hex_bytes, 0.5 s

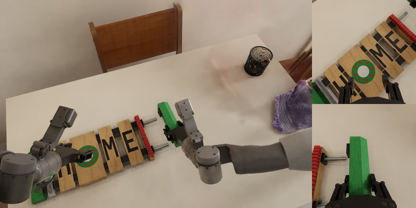R 60 755 378, -29 61 73, 93 1 36, 40. L -226 671 260, 16 82 55, 96 0 -28, 58. Camera 811, 0 85 53, 100 0 0

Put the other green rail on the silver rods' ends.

7647F8875800800800FFF7FE7F57FF8067FB7FF2E5
